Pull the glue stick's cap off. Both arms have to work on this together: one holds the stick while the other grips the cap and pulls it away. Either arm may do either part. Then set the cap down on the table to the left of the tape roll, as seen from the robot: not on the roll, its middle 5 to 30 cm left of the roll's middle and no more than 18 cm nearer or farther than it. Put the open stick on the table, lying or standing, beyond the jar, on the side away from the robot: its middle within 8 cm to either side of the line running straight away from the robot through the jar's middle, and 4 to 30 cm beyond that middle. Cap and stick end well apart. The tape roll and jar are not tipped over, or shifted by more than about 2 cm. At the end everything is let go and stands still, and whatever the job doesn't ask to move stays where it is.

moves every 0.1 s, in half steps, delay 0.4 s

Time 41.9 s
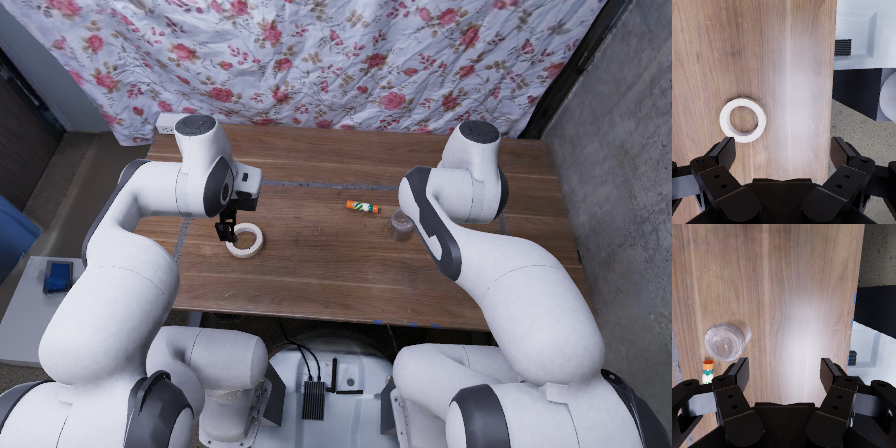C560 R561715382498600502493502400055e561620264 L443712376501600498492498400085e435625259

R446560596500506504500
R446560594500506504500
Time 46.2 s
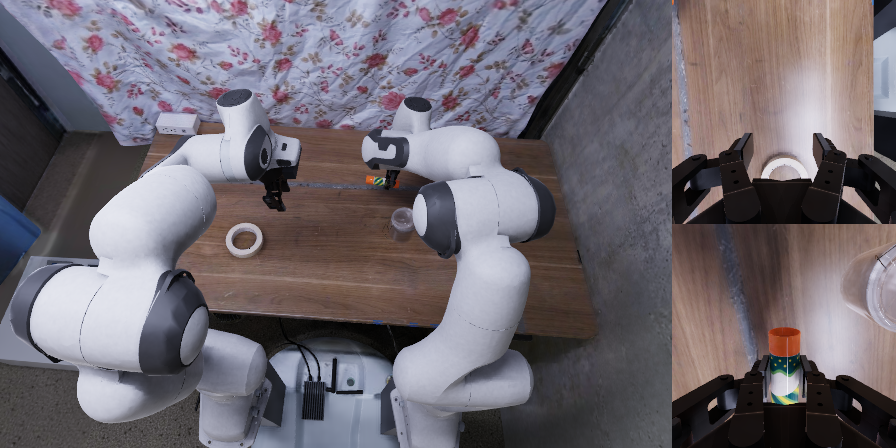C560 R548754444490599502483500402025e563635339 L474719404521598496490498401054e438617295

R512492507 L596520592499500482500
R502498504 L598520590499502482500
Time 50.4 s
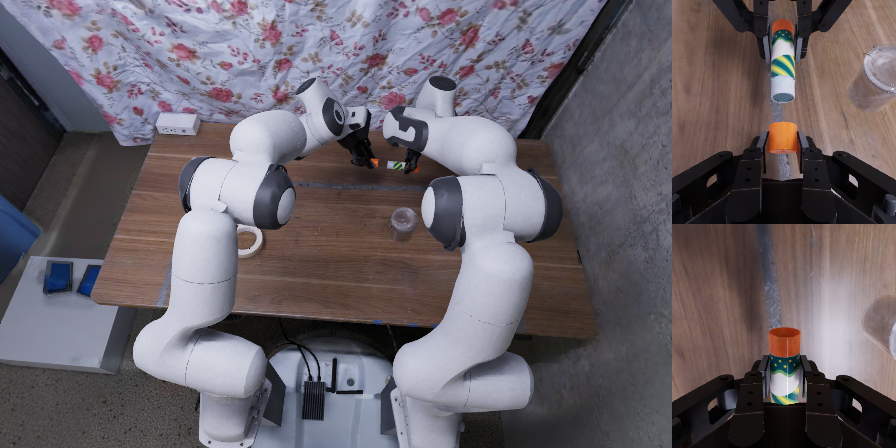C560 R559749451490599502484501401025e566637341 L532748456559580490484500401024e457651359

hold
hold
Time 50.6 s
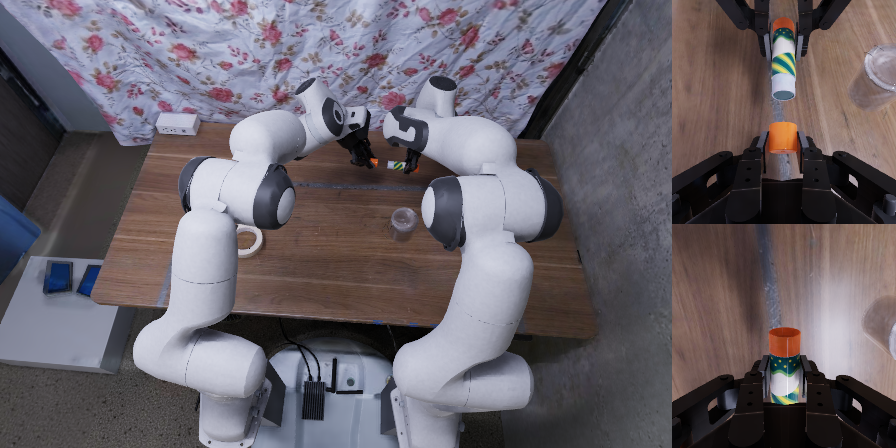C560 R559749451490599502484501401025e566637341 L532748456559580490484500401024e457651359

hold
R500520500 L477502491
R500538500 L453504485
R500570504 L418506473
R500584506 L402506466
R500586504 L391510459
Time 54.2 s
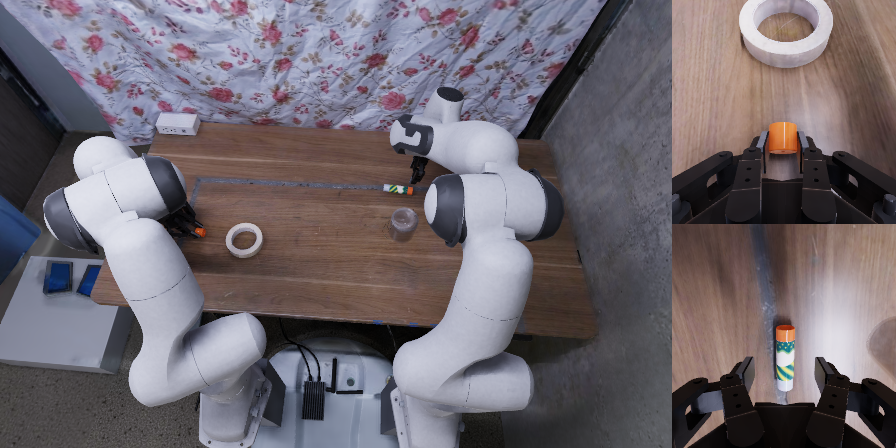C560 R565757450490599502485500401054e568640344 L394778409558581490484499401024e410643348

L500500502500500500530
L500500502500500500530
L500498500500500500530
L500496500500500500521
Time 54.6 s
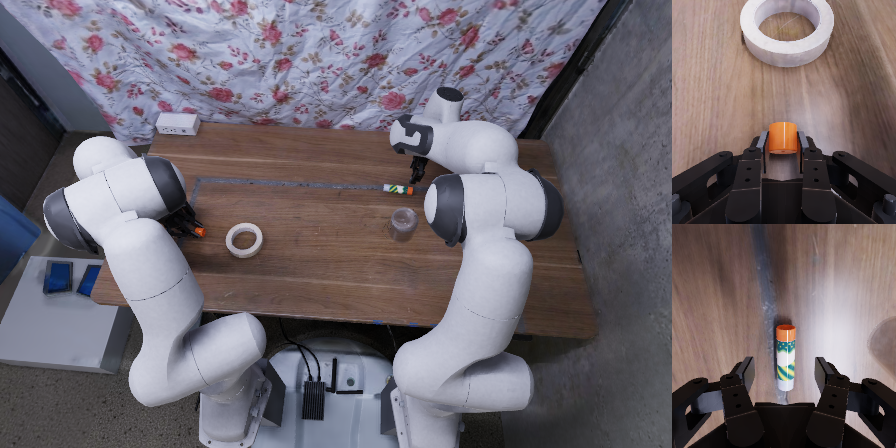C560 R565757450490599502485500401054e568640344 L394779409558581490484499401024e410643348

L496476500500500500512
L490456503
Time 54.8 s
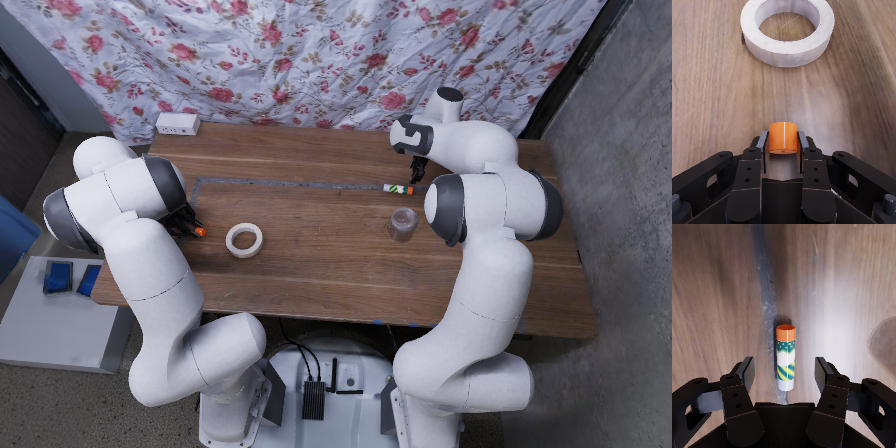C560 R565757450490599502485500401054e568640344 L394779409558581490484500401033e410643348

L480426501
L476412501
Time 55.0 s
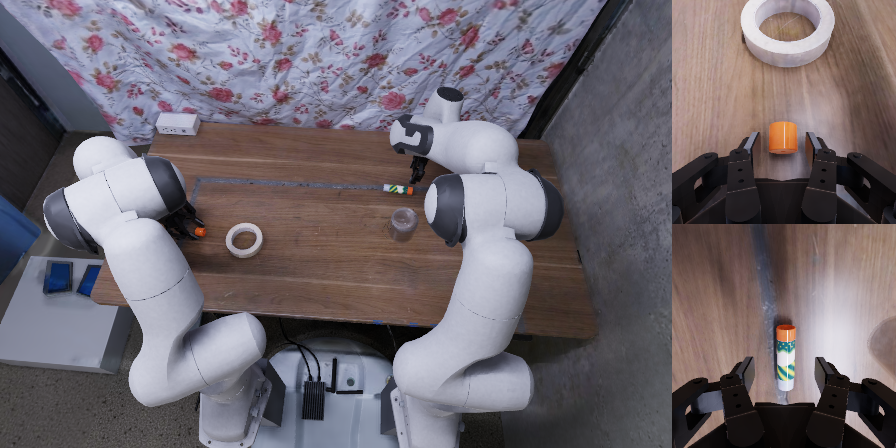C560 R565757450490599502485500401054e568640344 L394778409558581490484500401050e410643348

L478416499
L482428499
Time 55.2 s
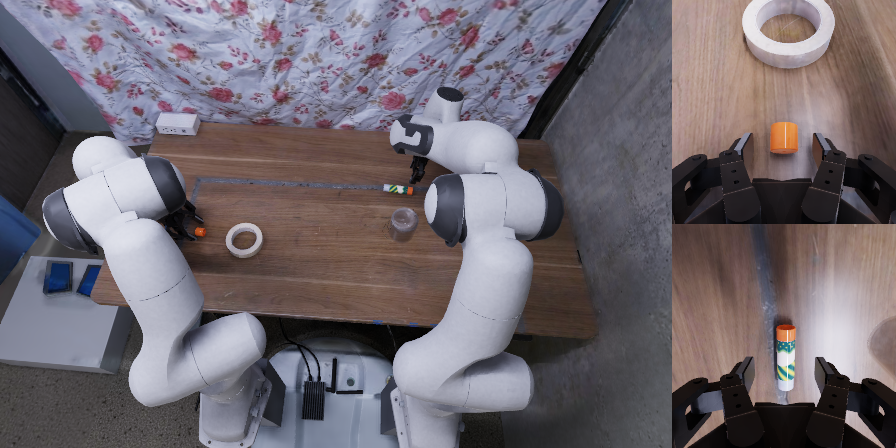C560 R565757450490599502485500401054e568640344 L393776409558581491484500401054e411642347

L490466499
L498492498
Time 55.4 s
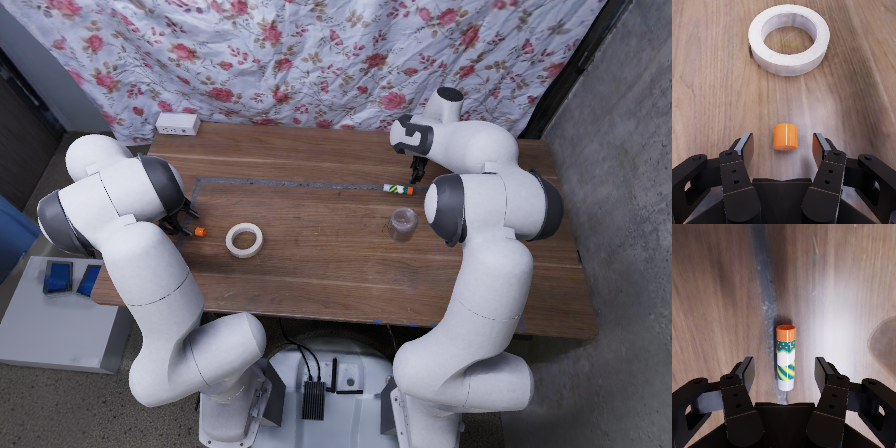C560 R565757450490599502485500401054e568640344 L391768410558581491484500401054e411639344

L502506498
hold
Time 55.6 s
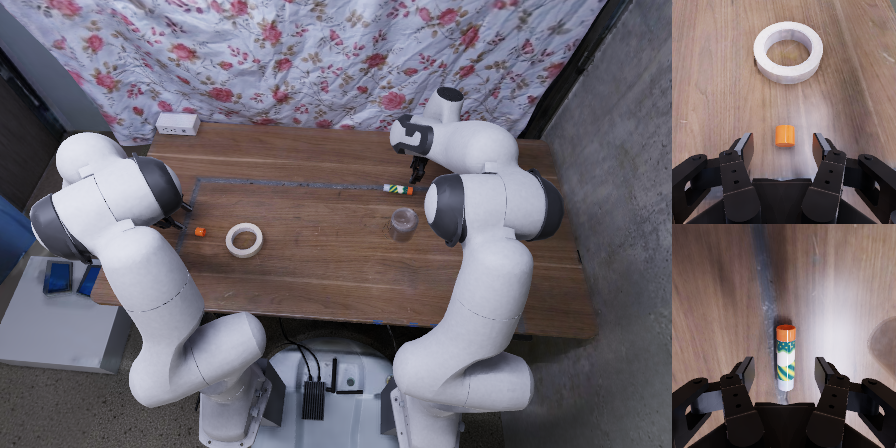C560 R565757450490599502485500401054e568640344 L389760410558581491484500401054e412636341

hold
hold
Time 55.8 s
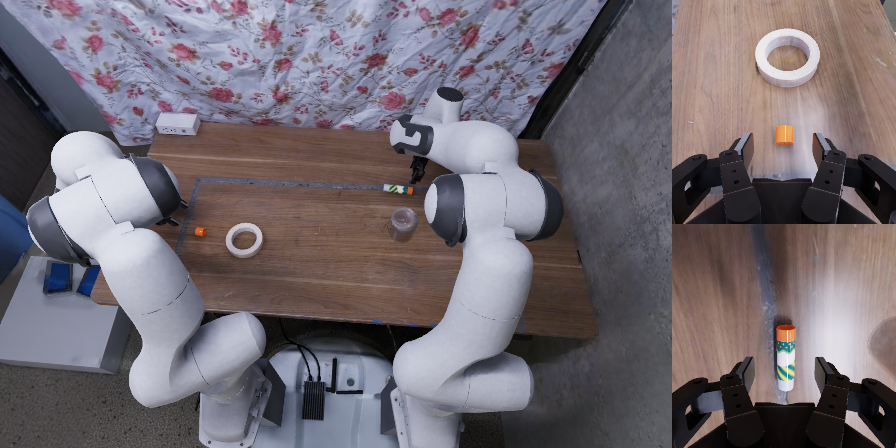C560 R565757450490599502485500401054e568640344 L388756410558581491484500401054e412635340

hold
hold
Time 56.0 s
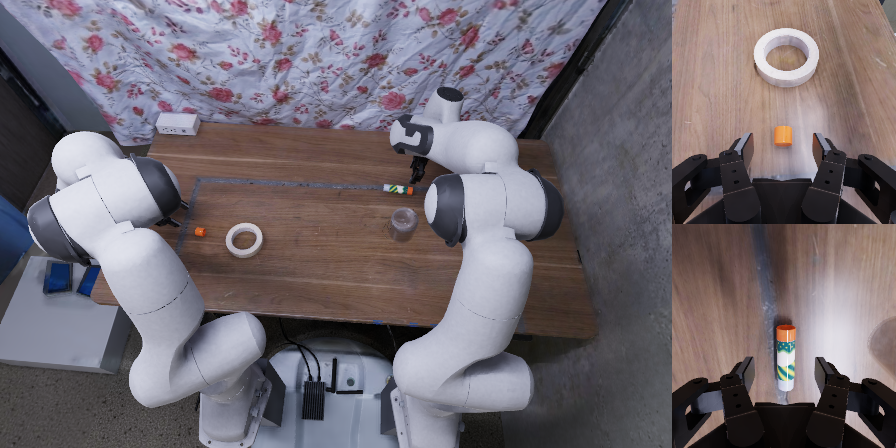C560 R565757450490599502485500401054e568640344 L388757410558581490484500401054e412635340

hold
hold
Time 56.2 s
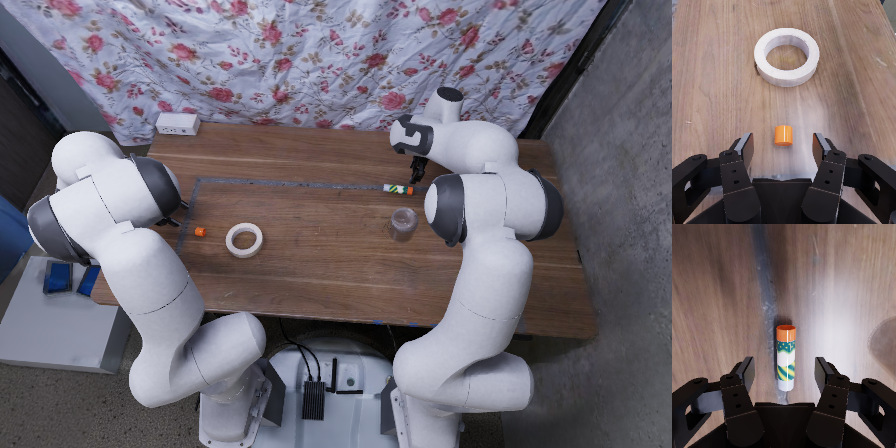C560 R565757450490599502485500401054e568640344 L388757410558581490484500401054e412635340

hold
hold
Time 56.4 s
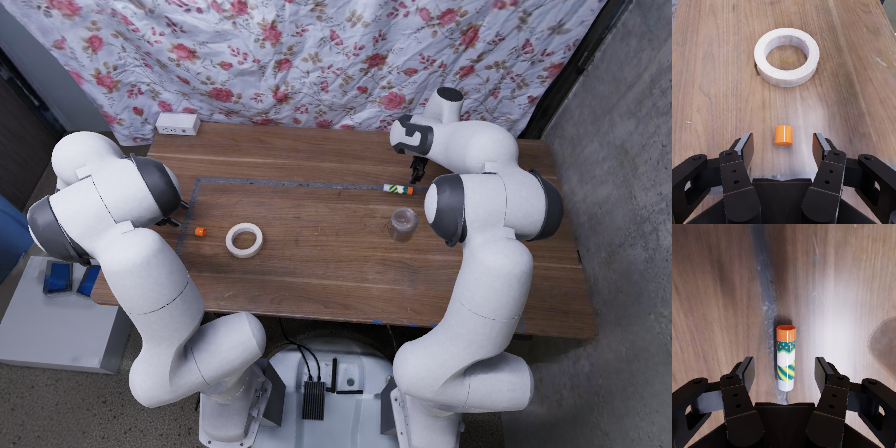C560 R565757450490599502485500401054e568640344 L388757410558581490484500401054e412635340

hold
hold
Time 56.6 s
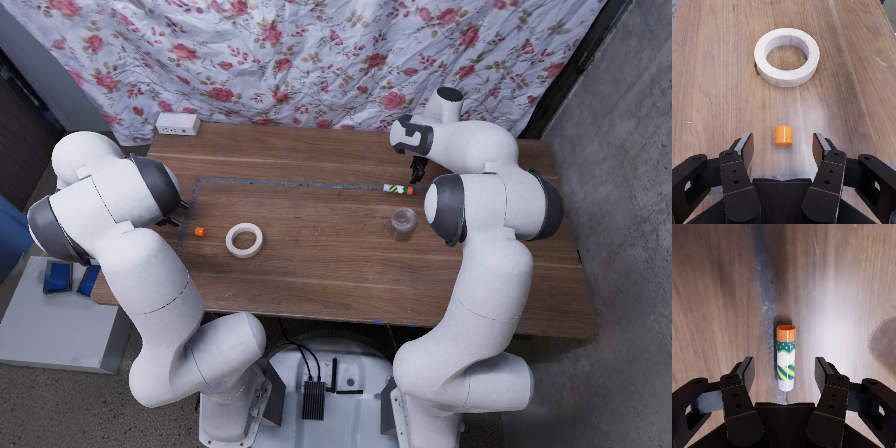C560 R565757450490599502485500401054e568640344 L388757410558581490484500401054e412635340

hold
hold
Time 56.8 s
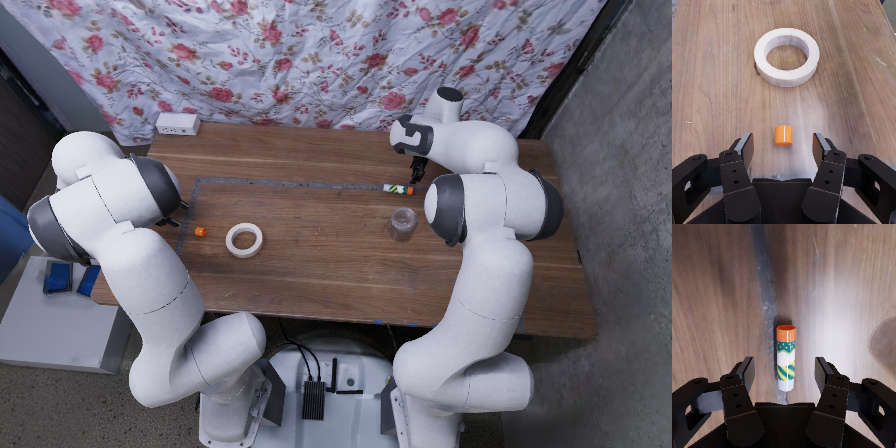C560 R565757450490599502485500401054e568640344 L388757410558581490484500401054e412635340

hold
hold
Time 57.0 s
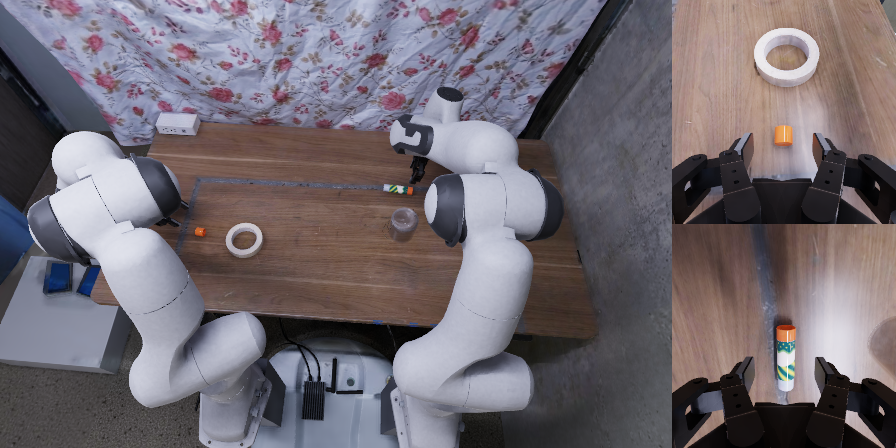C560 R565757450490599502485500401054e568640344 L388757410558581490484500401054e412635340

done
